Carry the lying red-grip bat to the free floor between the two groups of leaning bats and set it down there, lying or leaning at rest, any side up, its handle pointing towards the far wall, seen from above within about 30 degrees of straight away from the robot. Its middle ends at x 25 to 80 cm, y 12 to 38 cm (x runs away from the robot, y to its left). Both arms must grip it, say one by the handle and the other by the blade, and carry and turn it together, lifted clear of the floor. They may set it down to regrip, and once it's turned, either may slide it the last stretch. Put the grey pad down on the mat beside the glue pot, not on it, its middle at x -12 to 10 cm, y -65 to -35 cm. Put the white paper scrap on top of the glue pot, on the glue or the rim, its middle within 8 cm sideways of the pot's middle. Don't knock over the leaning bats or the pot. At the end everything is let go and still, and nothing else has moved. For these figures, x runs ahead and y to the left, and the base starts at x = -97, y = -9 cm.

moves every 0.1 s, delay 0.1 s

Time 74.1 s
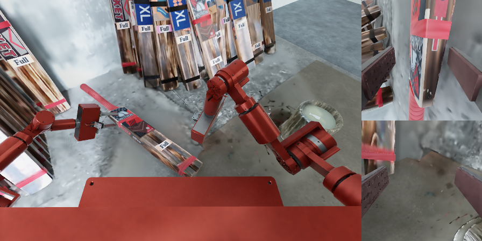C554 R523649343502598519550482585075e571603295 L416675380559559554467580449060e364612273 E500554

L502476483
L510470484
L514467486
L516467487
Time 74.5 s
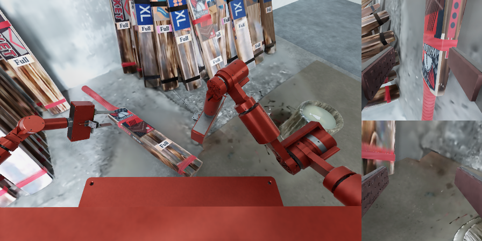C554 R523649343502598519550482585075e571603295 L419660372559559555467580449060e356611265 E500554

L512476491
L508484494
L504492496
hold
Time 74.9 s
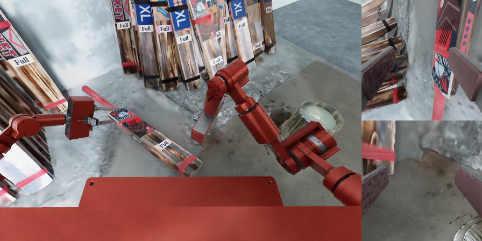C554 R523649343502598519550482585075e571603295 L423653369559559555467580450060e354610263 E500554

hold
hold
hold
hold
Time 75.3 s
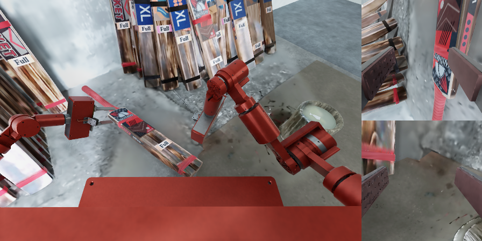C554 R523649343502598519550482585075e571603295 L423652369559559555467580450060e354610263 E500554

hold
hold
hold
hold
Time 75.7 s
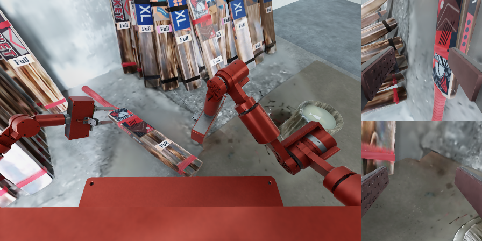C554 R523649343502598519550482585075e571603295 L423652369559559555467580450060e354610263 E500554

hold
hold
hold
hold
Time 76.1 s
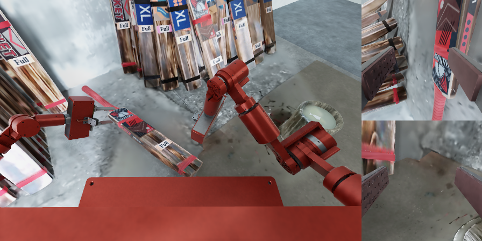C554 R523649343502598519550482585075e571603295 L423652369559559555467580450060e354610263 E500554

done
